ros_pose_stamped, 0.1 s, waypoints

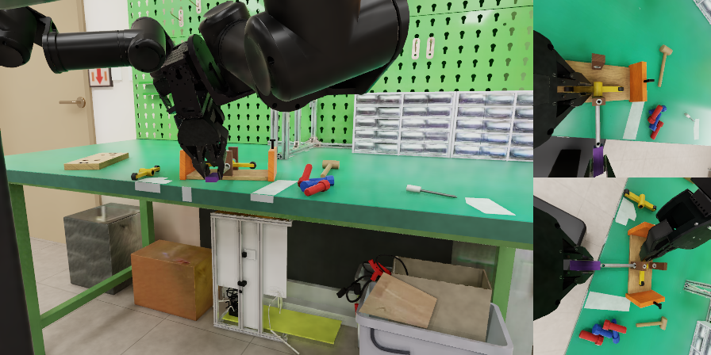R 318 -43 47, 49 11 -86, 33 -94 7, 22. L 464 39 44, 16 -45 -88, -95 -32 -1, 14. Camera -280 -426 172, 90 40 -19, 41 -91 0
right_pose: {position: {x: 0.3183, y: -0.0432, z: 0.0470}, orientation: {x: -0.949, y: -0.172, z: -0.263, w: 0.012}}
right_gripper: {position: 0.0219}
left_pose: {position: {x: 0.4642, y: 0.0393, z: 0.0440}, orientation: {x: 0.787, y: -0.566, z: 0.202, w: 0.138}}
left_gripper: {position: 0.0136}

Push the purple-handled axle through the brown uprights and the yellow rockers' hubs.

right_pose: {position: {x: 0.3268, y: -0.0411, z: 0.0490}, orientation: {x: -0.949, y: -0.169, z: -0.267, w: 0.012}}
right_gripper: {position: 0.0000}
left_pose: {position: {x: 0.4653, y: 0.0408, z: 0.0443}, orientation: {x: 0.789, y: -0.563, z: 0.205, w: 0.133}}
left_gripper: {position: 0.0000}
